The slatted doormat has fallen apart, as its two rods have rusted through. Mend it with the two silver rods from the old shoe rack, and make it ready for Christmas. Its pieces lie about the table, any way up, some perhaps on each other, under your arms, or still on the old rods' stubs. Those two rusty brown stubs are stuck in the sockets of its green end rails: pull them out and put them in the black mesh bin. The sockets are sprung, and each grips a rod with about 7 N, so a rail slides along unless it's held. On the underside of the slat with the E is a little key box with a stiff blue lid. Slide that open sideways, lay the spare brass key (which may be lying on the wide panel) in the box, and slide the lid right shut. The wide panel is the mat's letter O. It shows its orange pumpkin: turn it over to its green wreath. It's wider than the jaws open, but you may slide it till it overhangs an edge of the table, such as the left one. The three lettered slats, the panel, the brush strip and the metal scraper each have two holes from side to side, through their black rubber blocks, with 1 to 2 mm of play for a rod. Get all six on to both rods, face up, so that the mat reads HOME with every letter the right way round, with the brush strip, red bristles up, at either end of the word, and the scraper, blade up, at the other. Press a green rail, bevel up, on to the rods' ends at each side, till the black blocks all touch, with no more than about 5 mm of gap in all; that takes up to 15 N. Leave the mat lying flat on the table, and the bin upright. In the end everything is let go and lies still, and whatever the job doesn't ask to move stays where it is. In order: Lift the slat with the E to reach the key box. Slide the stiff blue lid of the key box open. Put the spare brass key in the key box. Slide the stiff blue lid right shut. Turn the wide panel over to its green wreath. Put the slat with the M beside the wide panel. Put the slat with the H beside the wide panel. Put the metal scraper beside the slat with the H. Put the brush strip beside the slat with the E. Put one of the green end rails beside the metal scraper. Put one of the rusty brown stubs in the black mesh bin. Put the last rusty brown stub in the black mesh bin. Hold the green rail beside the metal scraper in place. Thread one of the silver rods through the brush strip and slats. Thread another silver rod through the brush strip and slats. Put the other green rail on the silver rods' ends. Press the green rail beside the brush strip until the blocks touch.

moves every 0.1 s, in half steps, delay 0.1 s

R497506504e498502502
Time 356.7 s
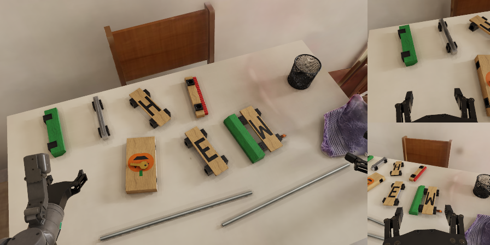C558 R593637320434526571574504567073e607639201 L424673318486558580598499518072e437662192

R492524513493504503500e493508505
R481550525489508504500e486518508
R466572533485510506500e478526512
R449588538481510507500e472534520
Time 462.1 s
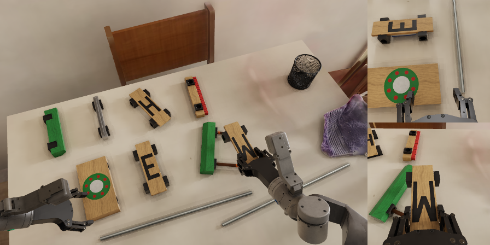C558 R543680336467550580593501537046e633623246 L439684299564572526536502407069e389599210

R472488495502480498490 L518484511
R472488495502480498490 L520482512
R478486498502484500490 L518486511
R478488498502484500490e506476523 L519486509
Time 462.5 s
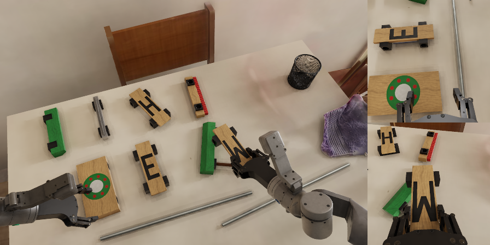C558 R538679334457551575587501550046e634618250 L443681301564572526536502407069e389598211

R474488498502480500490 L521484510498502500500
R472490495502480500490 L520484512
R478490498502484500490 L517486509
R476490496502482498490 L517486509
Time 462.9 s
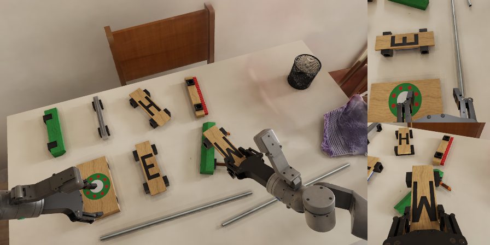C558 R532677333447550568579501561046e635614254 L446679303564572525535501406069e389597213

R474490496502480498490 L521484510
R472488497502480500490 L522484512
R478490498502484500490 L519486509
R478490498502484498490 L519486509500502502500
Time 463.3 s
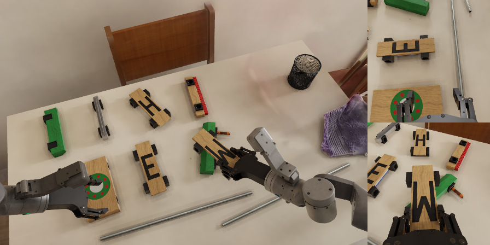C558 R527675331438550560570501572046e635613256 L450676304564572525535501406069e390597215

R474490496502480498490 L519484509
R472488497502480500490 L522482512
R478490500502484500490 L517486509
R478488500502484500490 L519486509
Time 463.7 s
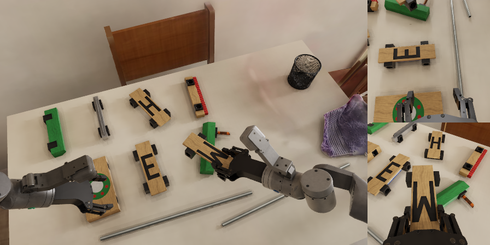C558 R522674329430551551559501581046e634614258 L453673306564573524535501406069e390596217

R474490498502482500490 L519486509
R472488497502480500490 L521484510
R476488498502484500490 L519486509
R476488500502484500490 L519484509500502502500
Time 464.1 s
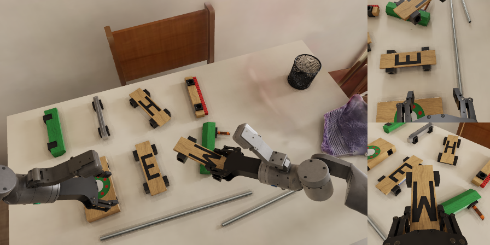C558 R517673328424551541548501588046e633616260 L457670308564573524535501406069e390595219

R472490497502480502490 L519484509
R470488499502480502490 L523482510
R476490500502484500490 L519486509
R474488500504484501490 L519486509
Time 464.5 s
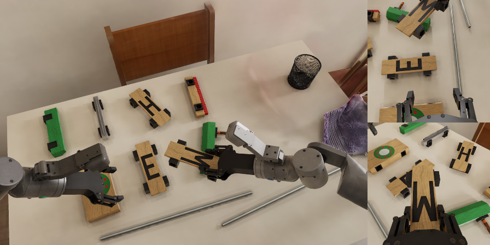C558 R512672326419550530535501594046e631620263 L460667309564573523534500406069e391594222

R472488497502482500490 L519486509
R470486497502480502490 L521484510498502500500
R476488500502484502490 L517486509
R476490500502484500490 L516486511
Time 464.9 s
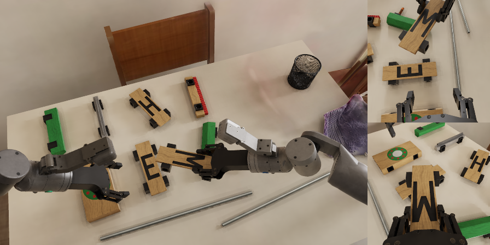C558 R507670325416550520523501597046e628623266 L464664311564574523534500406069e392594224

R472490495502482500490 L517486509
R468488497502480500490 L518484511
R474490498502484500490 L517486509
R474488500502484502490 L517486509500500502500
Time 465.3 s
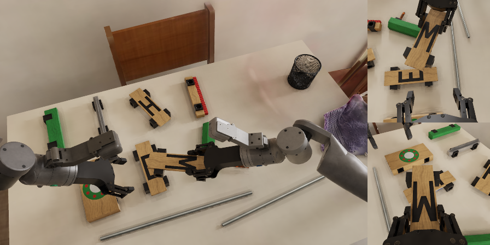C558 R501669323414550507509501600046e623628271 L467661313564574522533499406069e393593227

R472490495502480500490 L517486509
R472488499502482500490 L519486509
R474488500502484500490 L515490507
R484492501502492500490 L510494504
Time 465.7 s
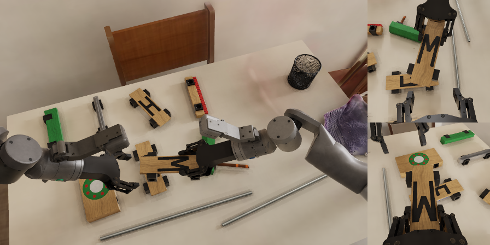C558 R496668322414550496495501600046e618630276 L470659314563574522534499406069e393592229

R486492500502492502490 L508494503
R484494497500488500490 L509494506
R480494499502488500490 L509494506500502502500
R482492499502488500490 L507494505
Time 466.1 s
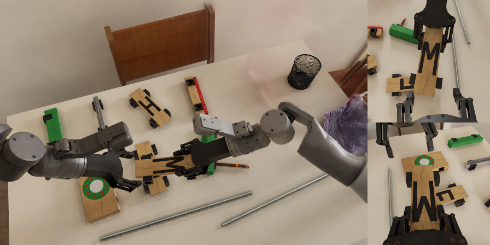C558 R494667321414550489488501599046e614631279 L472658315563574522533499406069e394592230

R484494497500490500490 L505494505
R484494499502492500490 L506496503
R486494498502492500490 L506496503
R488494498502492502490 L506496503
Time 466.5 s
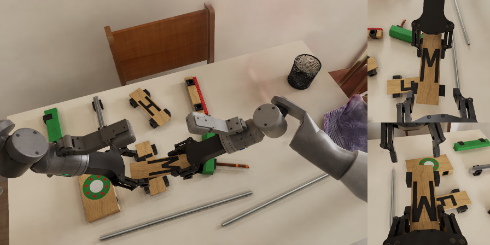C558 R491666320415550483481501598046e611632283 L473657315563575521533499405069e394591232

R488496500502492500490 L504496503
R488498500500492500490e489494516 L504498503
R488494500502494500490 L504498503
R490496498502494500490 L504496503
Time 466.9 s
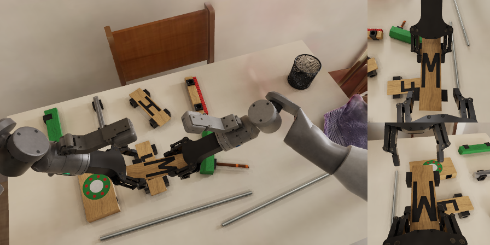C558 R489665320416550479476501597046e608632285 L474656315563575521533499405069e395591232

R490496496500492500490 L503496505
R490496498500494500490 L503498505
R488494500502494500490 L504498503
R488496498502492500490 L504498503
